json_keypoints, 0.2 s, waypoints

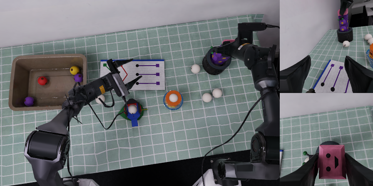R 439 -373 189, 51 -6 -86, -12 -99 0, 39. L 410 -11 160, 38 -91 -19, -91 -33 -25, 65. Camera 123 6 1002, 22 -3 -97, -14 -99 0
{"right": {"points": [377.7, -366.5, 292.4, 442.0, -343.6, 189.4, 435.0, -402.7, 189.1]}, "left": {"points": [364.7, 97.6, 182.1, 371.4, -25.1, 149.0, 448.5, 2.5, 170.5]}}

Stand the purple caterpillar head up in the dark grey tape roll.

{"right": {"points": [380.9, -365.3, 280.2, 443.4, -345.5, 176.7, 438.1, -393.9, 175.7]}, "left": {"points": [363.8, 96.8, 182.3, 370.9, -25.8, 148.7, 448.3, 2.3, 170.4]}}
